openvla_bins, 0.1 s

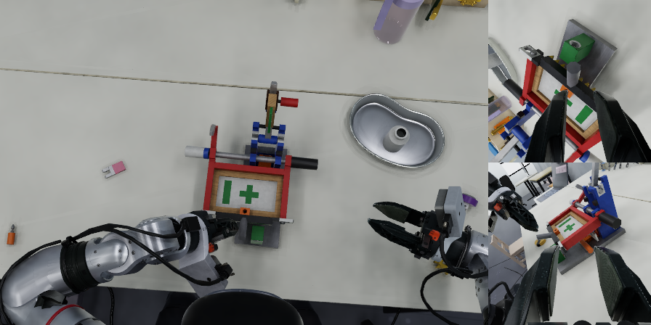R 200 79 794, -90 -37 22, 42 -61 67, 31. L -27 105 828, 53 3 85, -79 37 48, 23. Camera 925, 0 -29 -96

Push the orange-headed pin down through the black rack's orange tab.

128 128 128 128 128 128 99 117 129 127 130 126 129 71
